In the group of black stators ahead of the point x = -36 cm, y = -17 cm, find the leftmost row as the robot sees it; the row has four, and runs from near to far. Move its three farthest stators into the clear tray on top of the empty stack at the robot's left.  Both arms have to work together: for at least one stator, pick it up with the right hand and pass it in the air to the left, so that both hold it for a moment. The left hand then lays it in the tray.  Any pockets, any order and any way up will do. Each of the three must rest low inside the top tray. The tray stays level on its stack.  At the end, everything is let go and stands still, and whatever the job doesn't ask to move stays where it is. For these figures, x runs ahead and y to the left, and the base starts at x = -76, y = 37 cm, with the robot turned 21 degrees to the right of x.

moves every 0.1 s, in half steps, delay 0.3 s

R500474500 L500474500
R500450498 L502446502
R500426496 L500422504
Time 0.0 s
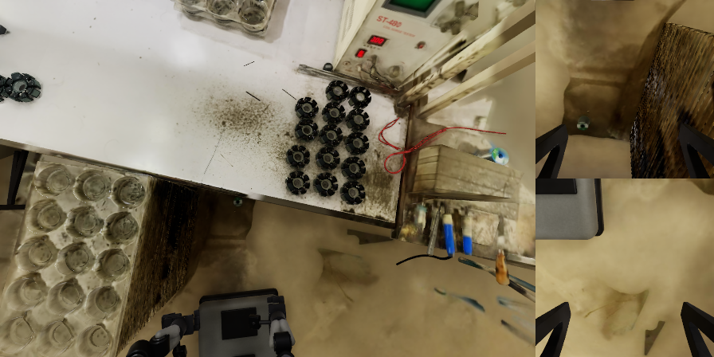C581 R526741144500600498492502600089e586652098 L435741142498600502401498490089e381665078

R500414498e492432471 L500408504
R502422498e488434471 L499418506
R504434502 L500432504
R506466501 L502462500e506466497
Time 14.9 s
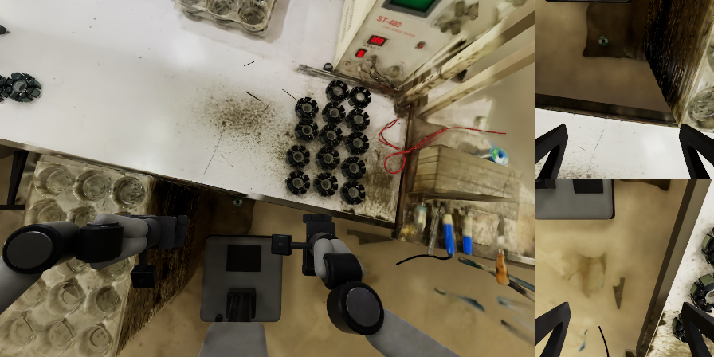C581 R537641228499600497504503600089e588560168 L446641237498600503400498501089e387573178

B519499497
B519499497
B519498497
B519498497
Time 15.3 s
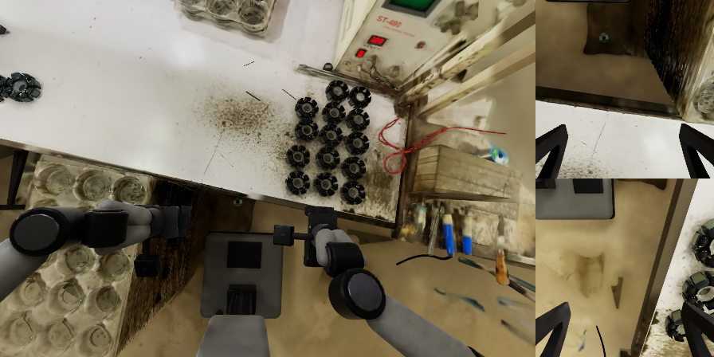C581 R538641233499600497504503600089e589560173 L447641243498600503400498502089e387573184

B519498497
B520499496
B520499496
B520499497
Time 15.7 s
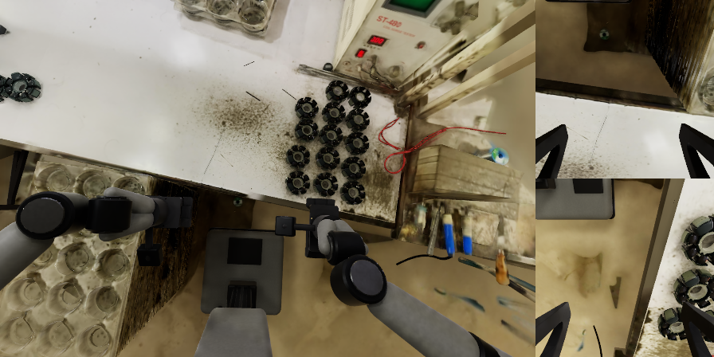C581 R539641238499600497505503600089e589560177 L448641248498600503400498503089e388573189

B519499497
B519499497
B519499497
B519498497
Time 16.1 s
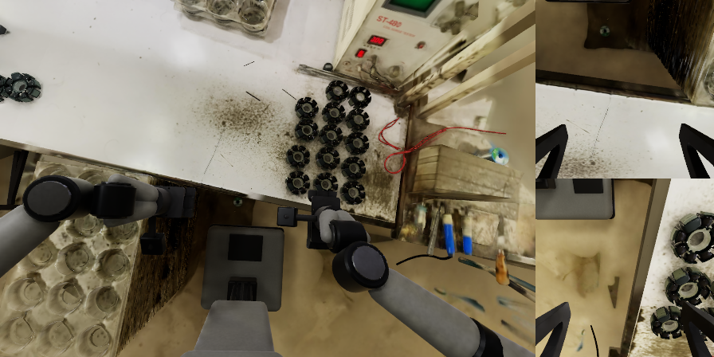C581 R540641243499600497506503600089e590560182 L449641253498600503400498503089e389573195

B519498496
B519498496
B519499497
B519499497
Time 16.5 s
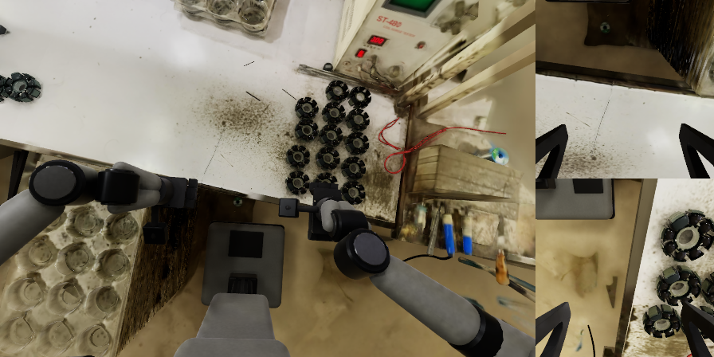C581 R541641247499600497506503600089e590560186 L450641259498600503400498504089e389573201

B519499497
B519499497
B519498497
B519498496
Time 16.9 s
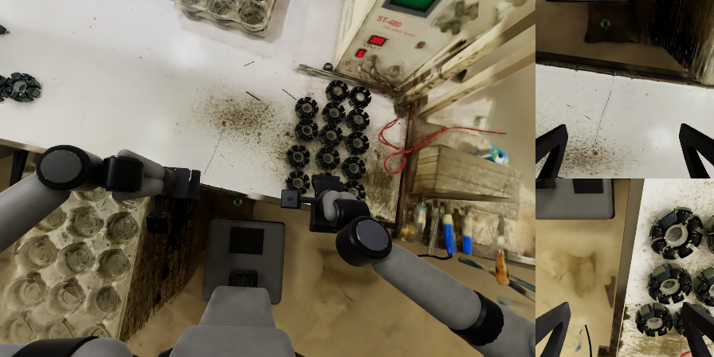C581 R542641252499600497507503600089e591560190 L451641264498600503400498505089e390573207

B519498496
B519499497
B519499497
B519499497
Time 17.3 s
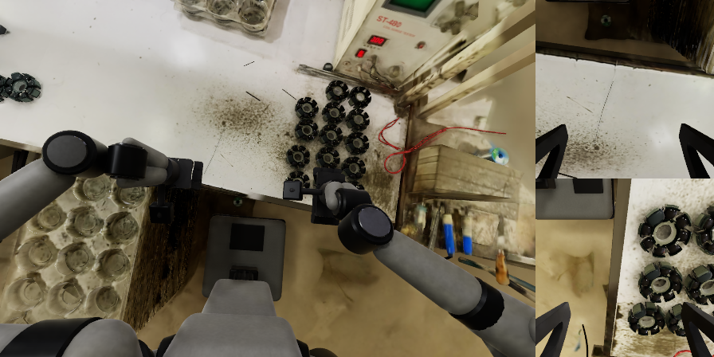C581 R543641257499600497508503600089e592560194 L453641269498600503400498505089e391573212

B519499497
B520499497
B520499496
B520498496
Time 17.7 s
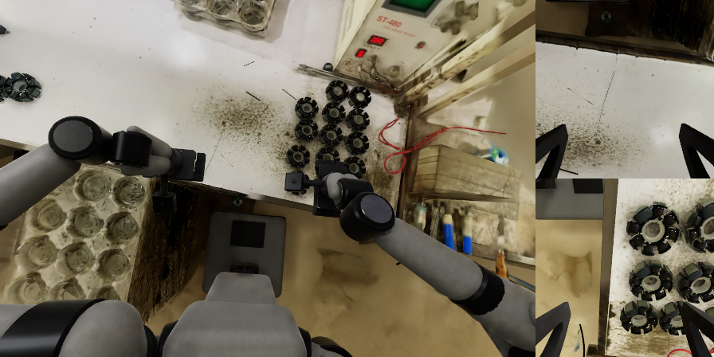C581 R544641261499600497508503600089e593560199 L454641274498600503400498506089e392573218

B519498497
B519498497
B519499497
B519499497
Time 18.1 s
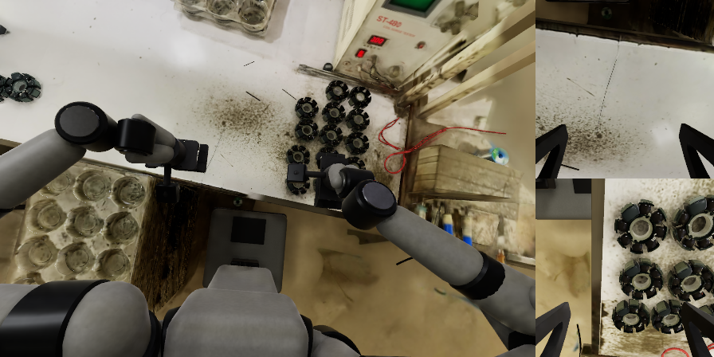C581 R546641266499600497509503600089e593560203 L455641280499600503400498507089e393573224

B519499497
B519499497
B519499497
B519499496
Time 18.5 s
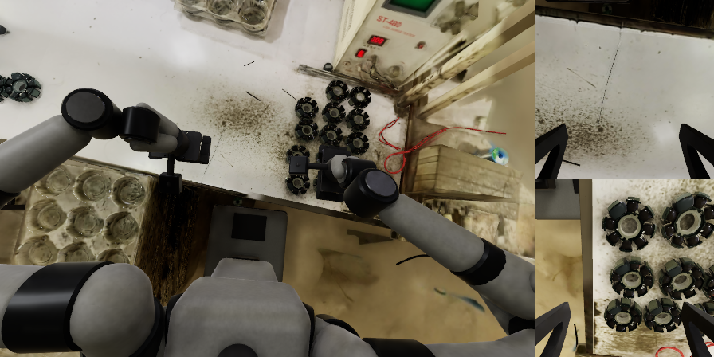C581 R547641271499600497510503599089e594560207 L456641285499600503400498507089e394573229

B519498496
B519498497
B519498497
B519499497
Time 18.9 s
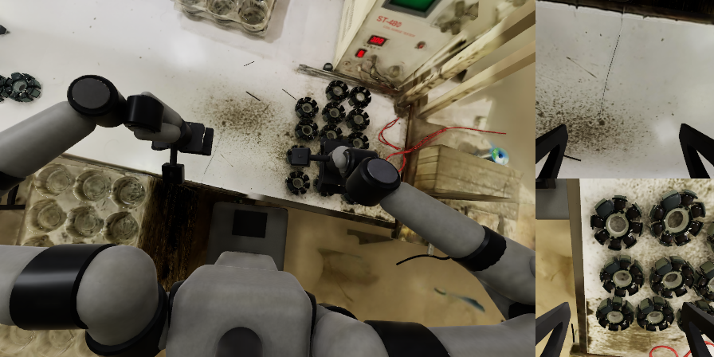C581 R548641275499600497510503599089e595560212 L458641290499600503400498508089e395573235

B519499497
B519499496
B519499497
B519499497
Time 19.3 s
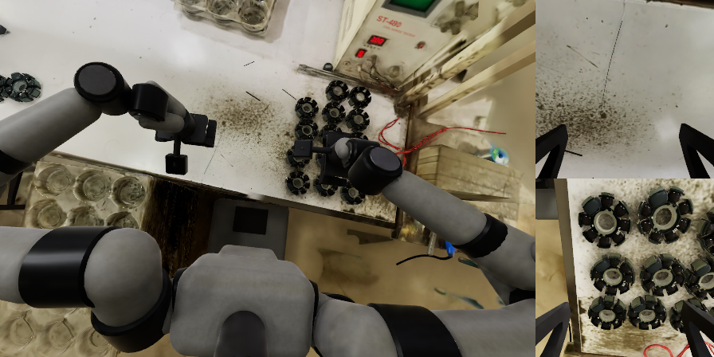C581 R549641280499600497511503599089e596560216 L459641295499600503400498509089e396573241

B519499497
B519498496
B515498497
B510499499
